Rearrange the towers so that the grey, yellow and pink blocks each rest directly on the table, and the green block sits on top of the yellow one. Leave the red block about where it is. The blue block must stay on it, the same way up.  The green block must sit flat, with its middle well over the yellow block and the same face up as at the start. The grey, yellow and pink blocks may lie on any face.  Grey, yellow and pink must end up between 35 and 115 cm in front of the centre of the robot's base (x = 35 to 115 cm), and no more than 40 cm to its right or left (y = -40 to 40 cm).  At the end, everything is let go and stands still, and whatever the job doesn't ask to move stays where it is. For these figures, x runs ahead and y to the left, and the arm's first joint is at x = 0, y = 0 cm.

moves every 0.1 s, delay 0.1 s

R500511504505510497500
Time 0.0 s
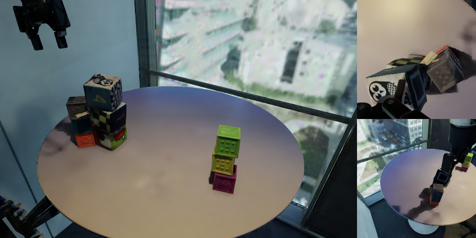C529 R424532388511599489409515539088e393437280

R500523509509521495500
R500534512513530492500
R501539513515534490500
R502541513516536489500
R503541513517537489500
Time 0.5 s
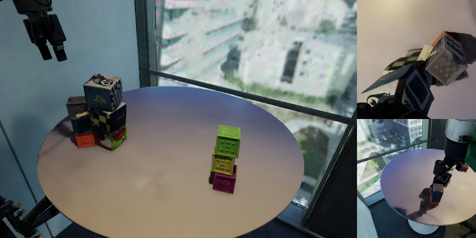C529 R423541392516599498426513566088e394437282

R504540514517537490500
R504540514517538490500
R504538515515531492500
R503536515512525494500
R503524512508515497500
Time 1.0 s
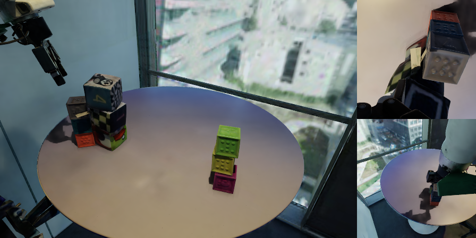C529 R423556397530595507464504593088e395438287

R503513508505508499500
R503504506503504499500
R503499505503502499500
R503497505
R503498505
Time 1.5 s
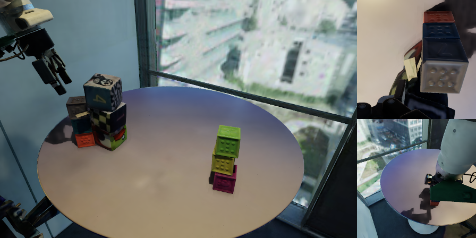C529 R423561398532594508474500596088e398438292

R503498504
R502499502
hold
hold
hold
